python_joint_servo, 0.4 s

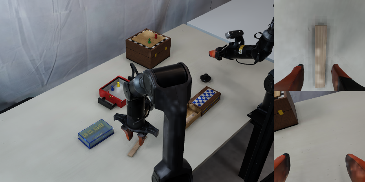R joints -30 94 -15 -31 -49 23, 322 -388 106, 89 -8 -45, -19 -96 -20, 71. L joints -15 100 -47 -3 42 53, 247 191 41, 1 0 -100, -96 -28 0, 35. Camera -301 715 870, 56 -54 -63, -70 -72 0
right.servo_j([-0.526, 1.642, -0.255, -0.534, -0.852, 0.398])
right.gripper.move(0.071)
left.servo_j([-0.260, 1.746, -0.813, -0.050, 0.741, 0.927])
left.gripper.move(0.035)

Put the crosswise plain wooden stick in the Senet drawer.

left.servo_j([-0.262, 1.815, -0.787, -0.063, 0.669, 0.940])
left.gripper.move(0.036)
